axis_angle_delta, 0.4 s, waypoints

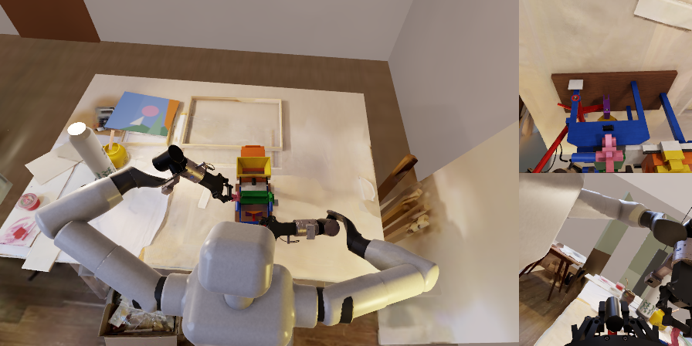R 240 -24 200, -21 95 22, 86 8 50, 19. L 372 83 207, 6 -64 -77, 100 9 0, 40. Camera -195 -36 1152, 57 1 -82, 6 -100 3

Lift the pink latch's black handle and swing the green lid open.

right position: 0.0 0.0 0.0; rotation: 0.25 -0.20 -0.95 0.1; gripper: 0.6
left position: 0.3 -2.6 5.7; rotation: 0.04 -1.00 0.05 0.2; gripper: 2.8
